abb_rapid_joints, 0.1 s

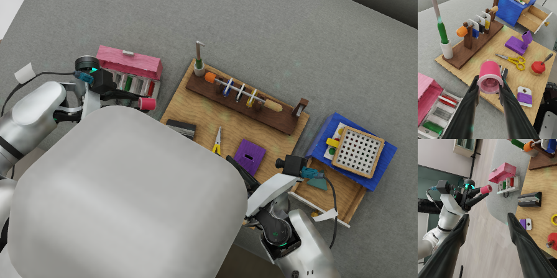R joints -27 -52 53 -35 108 -14 12, 214 -32 186, 38 87 -31, 24 -42 -88, 40. L joints 1 41 -8 -10 -43 -41 19, 234 151 121, 49 -78 -39, -79 -59 19, 20. Camera 114 -53 1007, 14 8 -99, 49 -87 0
T_ROB_R: MoveAbsJ [-27.4,-51.5,52.9,-34.7,107.9,-14.3,11.7], vmax, fine, tool0;
T_ROB_R: g_MoveTo 39.8;
T_ROB_L: MoveAbsJ [1.5,41.4,-8.1,-9.7,-43.0,-40.5,18.8], vmax, fine, tool0;
T_ROB_L: g_MoveTo 19.9;

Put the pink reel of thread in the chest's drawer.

T_ROB_R: MoveAbsJ [-25.0,-49.7,51.1,-35.5,107.6,-14.6,11.8], vmax, fine, tool0;
T_ROB_R: g_MoveTo 41.2;
T_ROB_L: MoveAbsJ [-2.7,37.7,-15.8,-5.1,-30.8,-44.6,-2.3], vmax, fine, tool0;
T_ROB_L: g_MoveTo 0.0;
